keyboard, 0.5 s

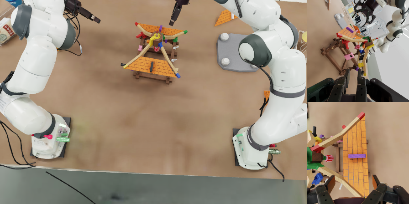R 113 963 817, -32 90 -31, 18 38 91, 83. L -279 966 820, 87 22 -43, -1 -88 -47, 20. Camera 1205, 2 94 35, 100 -2 0

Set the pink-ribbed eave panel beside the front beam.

R> d104 r21 s41 k6 e21 l3 x33 L> d50 r4 s15 k20 e1 j16 z7
